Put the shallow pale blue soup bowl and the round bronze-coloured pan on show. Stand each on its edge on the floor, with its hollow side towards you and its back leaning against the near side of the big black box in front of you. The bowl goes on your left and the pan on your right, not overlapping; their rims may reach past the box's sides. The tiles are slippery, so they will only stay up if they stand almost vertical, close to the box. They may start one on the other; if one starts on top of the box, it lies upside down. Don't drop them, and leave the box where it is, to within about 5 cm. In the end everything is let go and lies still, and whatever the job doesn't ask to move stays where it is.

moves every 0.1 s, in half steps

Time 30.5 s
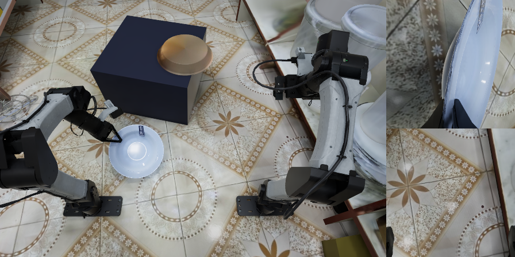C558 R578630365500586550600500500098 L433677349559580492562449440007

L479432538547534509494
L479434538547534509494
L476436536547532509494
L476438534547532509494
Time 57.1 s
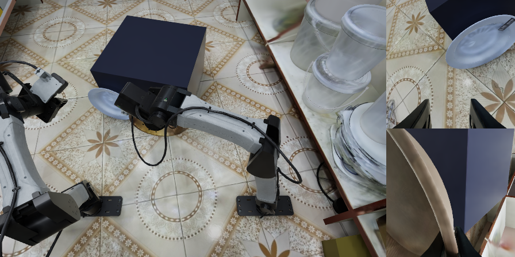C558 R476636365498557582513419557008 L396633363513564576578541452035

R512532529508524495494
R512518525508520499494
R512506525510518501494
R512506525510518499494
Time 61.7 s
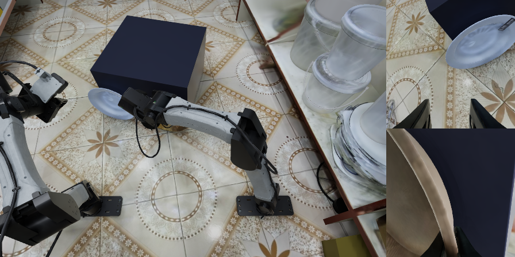C558 R477653379513552584520415549008 L396633363513564576578541452035

R516506505
R516504505
R514506503
R514506501
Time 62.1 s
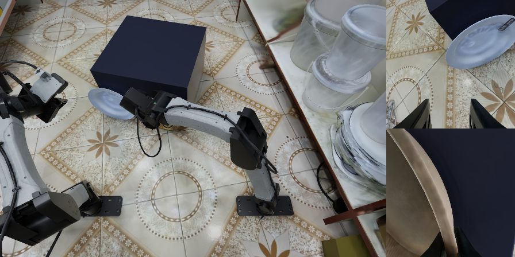C558 R477655381514552584520415549008 L396633363513564576578541452035

R514504499
R514500499
R516500497
R516500497
R516500497
R516500497
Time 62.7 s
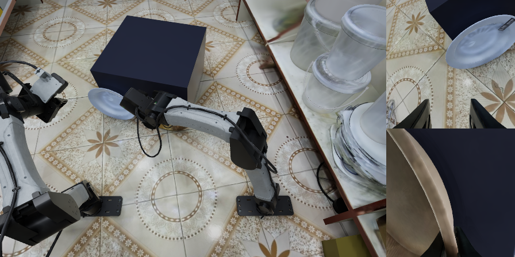C558 R477655381514552584520415549008 L396633363513564576578541452035

R516500497
R514500497
R508500497
hold
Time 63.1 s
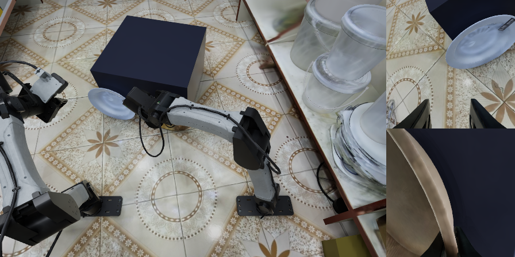C558 R479655381514552584520415549008 L396633363513564576578541452035

R500500496
R500500496
R500500496
hold
R498500496
hold
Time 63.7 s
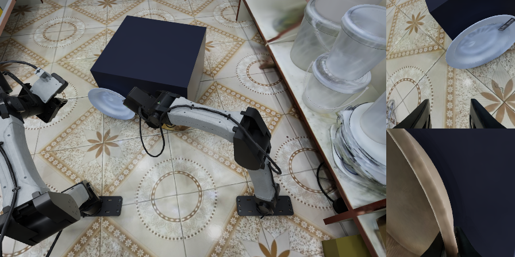C558 R479655381514552584520415550008 L396633363513564576578541452035

hold
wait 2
R498500498498500502518
R498500498498500502518
R498500498498500502514
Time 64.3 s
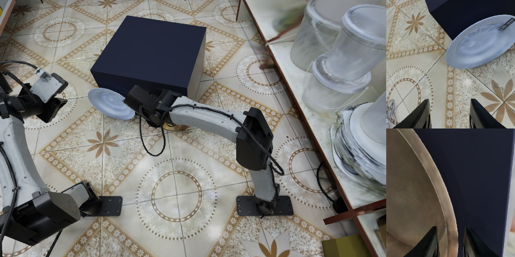C558 R480652381513551585521415548024 L396633363513564576578541452035

R494516498
R490530499494498496500
R488534499494498496500
R488532495492498497517
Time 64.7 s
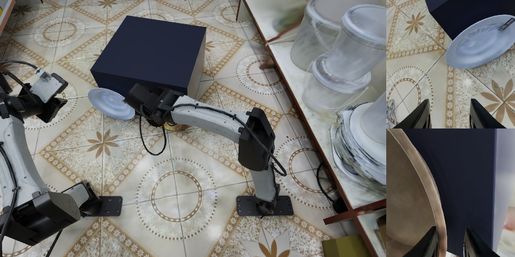C558 R481650381513550585522415547029 L396633363513564576578541452035

R487528489492498497517
R487528489492498497509
R483526489494498498500
R483524493494498500500
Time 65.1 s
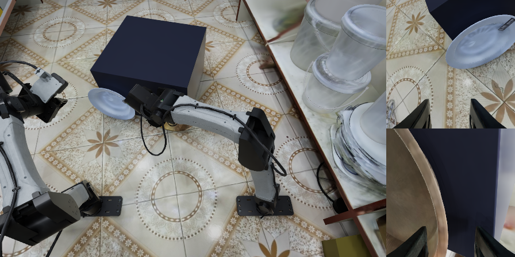C558 R481651381514551585521414547041 L396633363513564576578541452035

R483524493494498500500
R483526493494498500500
R483526493494498500500
R483526493492498501500
R483526493492498501500
R483526493492498501500
R483526493494498500500
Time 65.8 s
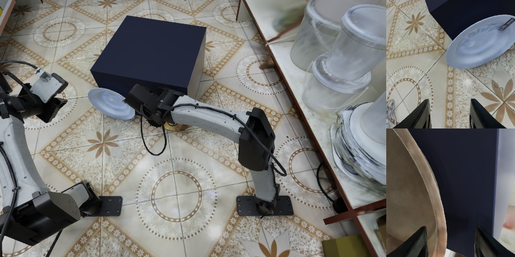C558 R482650381514550585521414547041 L396633363513564576578541452035

R481526493494498500500
R483528493492498501500
R483526493492498501500
R483526493492498501500
R481526493494496500500
R481528493494496500500
R481528493492496499500
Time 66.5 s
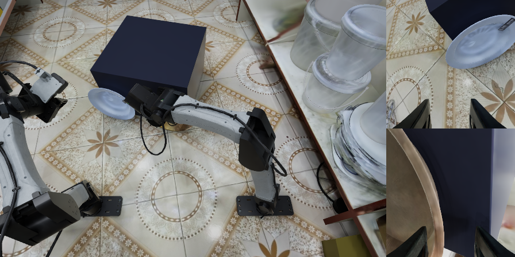C558 R481650381514550585522414547041 L396633363513564576578541452035

R483532493492498499500
R483532493492496499500
R483532493492496497500
R481536483492496497500
R478538473492496497500
R477530461492498497514
R477522454492498499514
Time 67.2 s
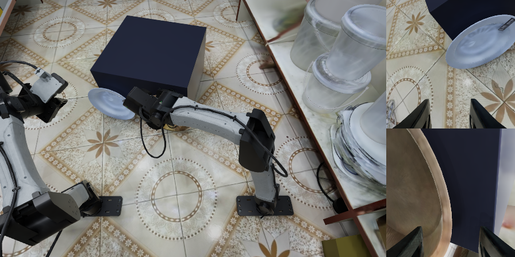C558 R481650377514551585519414548052 L396633363513564576578541452035

R472502442494498502507
R469488432496500504500
R489480431496494506500
R508480437497490510500
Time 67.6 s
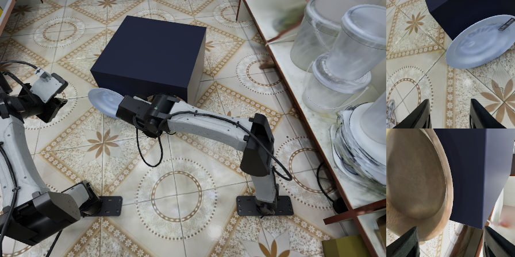C558 R480645368512551585518414549055 L396633363513564576578541452035

R543492453494484504500
R558502466494480498500
R564518471491474489500
R562530474487470483500
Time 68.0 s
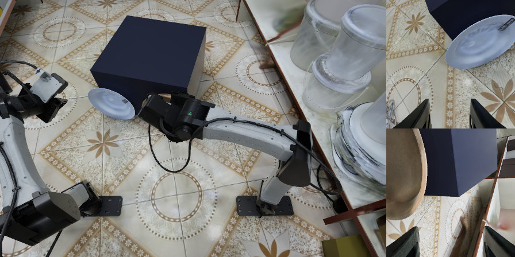C558 R493634362500547588523414545055 L396633363513564576578541452035

R539542483485476479500
R535542484485474479500
R537544483485470481500
R531546484483472481500
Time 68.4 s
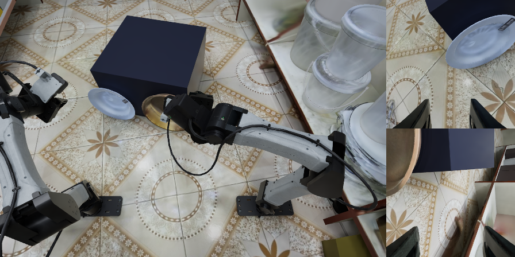C558 R503633360495547588517413547055 L396633363513564576578541452035

R535532482485470483500
R529536482485468485500
R517546485483472483500
R507542487483472485500
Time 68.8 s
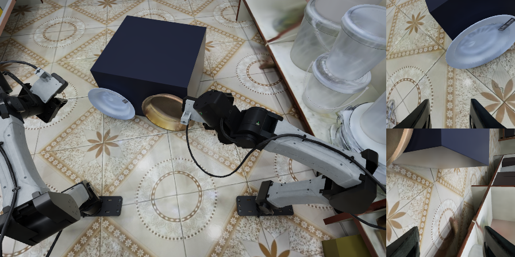C558 R515629357488546588513413547055 L396633363513564576578541452035

R501546490483474485500
R501548490483474485500
R487546491483478487500
R481546493483478487500
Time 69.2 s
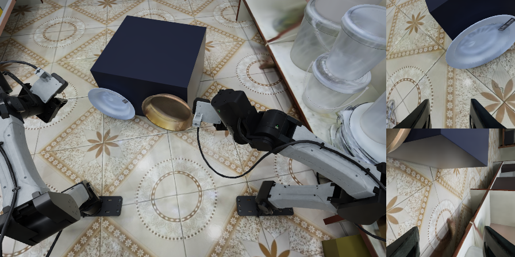C558 R521627356482546587508413548055 L396633363513564576578541452035

R480552495483480487500
R484550495483482487500
R483546493483482489500
R480546495483482489500
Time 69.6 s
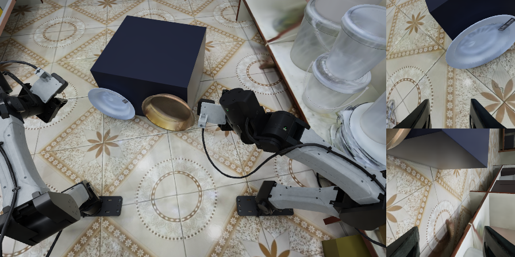C558 R523626355480546587506412548055 L396633363513564576578541452035

R480550495483482489500
R480550495483482489500
R478550498483484489500
R472550498483486489500
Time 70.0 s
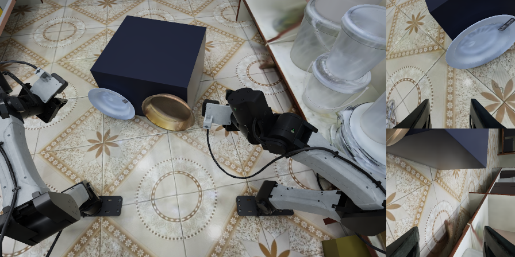C558 R526626355478545586505412548055 L396633363513564576578541452035

R468552500483486489500
R468554500481488489500
R468552500481488489500
R468550500483488491500
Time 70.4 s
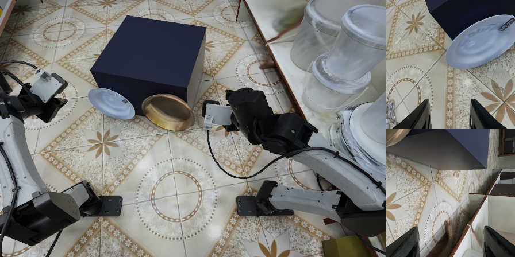C558 R526626355477546586504412548055 L396633363513564576578541452035

R468550500483488491500
R468550500483490491500
R468550500483490491500
R468550502483490491500
R468552502483490489500
R468552500483490489500
R468552502483490491500
R468550502483490491500
R500500500500500500500
hold
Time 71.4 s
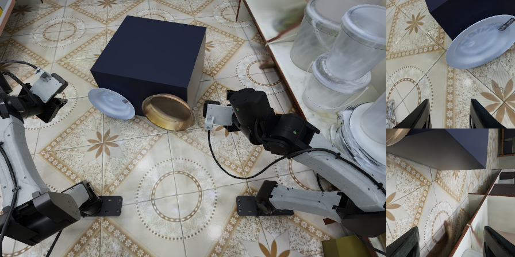C558 R527625354477544587506412546055 L396633363513564576578541452035

R496506502
R482522507494498494500
R473532510489496491500
R471534510487494491500
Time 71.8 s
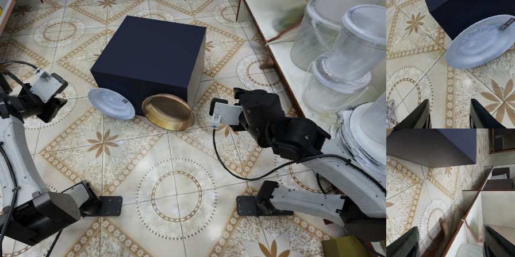C558 R530621353478540589509410543055 L396633363513564576578541452035

R469534510487494491500
R469534510487494491500
R474526508492494495500
R488510501496496498500
R496502498498498500500
R490510503
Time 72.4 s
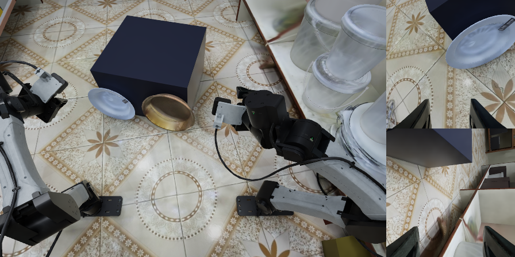C558 R532619352478537590512409540055 L396633363513564576578541452035

R480520505494496494500
R473528510489494493500
R471530510489494491500
R471530510489494491500
R468530508489492493500
R468530508489492493500
R468530508489492493500
R468530508489492493500
R468530508489492493500
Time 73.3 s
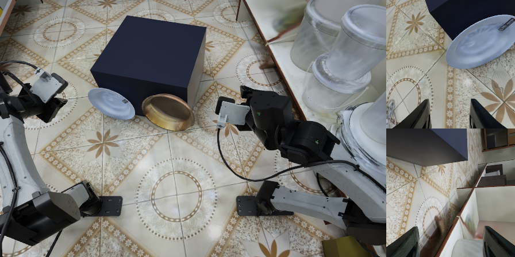C558 R533618352478535591513409539055 L396633363513564576578541452035

R468530508489492493500
R474526506490494495500
R484516503494496496500
R490510501
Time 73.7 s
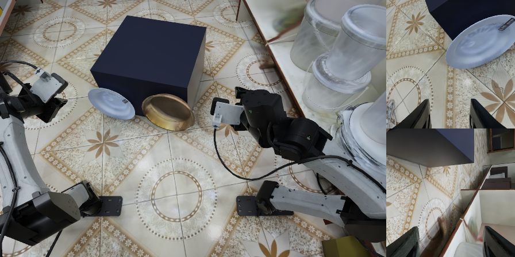C558 R531621353478539590510410541055 L396633363513564576578541452035

R492508499
R492508499
R492508499
R492508499
R492508499
R492508501
R494506500
R496504498
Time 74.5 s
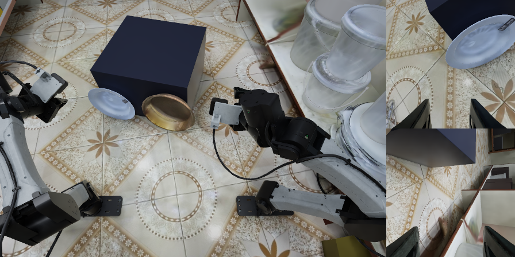C558 R530621353478540589509410542055 L396633363513564576578541452035

R498502498
hold
hold
hold
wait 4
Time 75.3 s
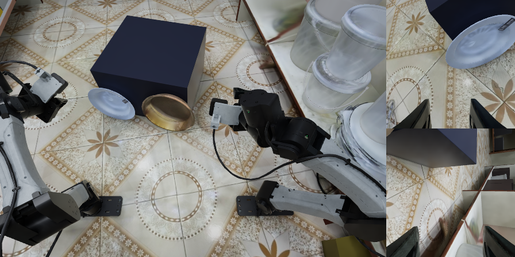C558 R530622353478540589509410543055 L396633363513564576578541452035

hold
hold
hold
hold
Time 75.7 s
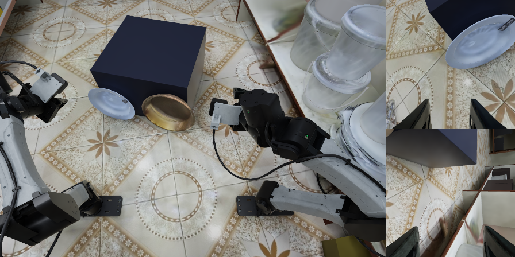C558 R530622353478540589509410543055 L396633363513564576578541452035

done
